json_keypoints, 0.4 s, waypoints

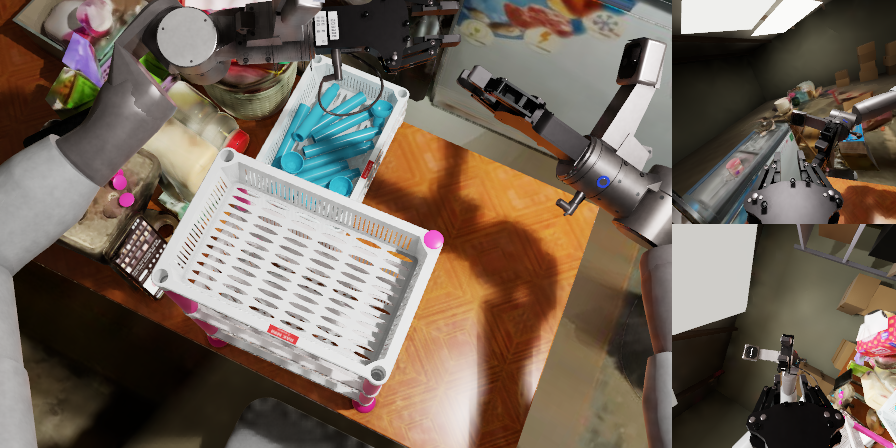R 572 43 431, 4 94 33, 37 29 -88, 29. L 597 92 467, 47 -88 3, -83 -45 -33, 25. Camera 172 17 1018, 30 14 -94, 43 -90 0
{"right": {"points": [566.5, -69.7, 391.5, 562.5, 36.2, 452.9, 580.8, 50.6, 409.8]}, "left": {"points": [540.9, 197.9, 463.2, 577.9, 81.6, 459.4, 615.7, 102.0, 474.2]}}

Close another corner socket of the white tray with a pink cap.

{"right": {"points": [579.5, -50.2, 383.2, 597.7, 40.8, 463.2, 607.1, 63.3, 420.1]}, "left": {"points": [540.7, 197.9, 463.4, 577.3, 81.4, 459.3, 616.0, 102.3, 474.6]}}
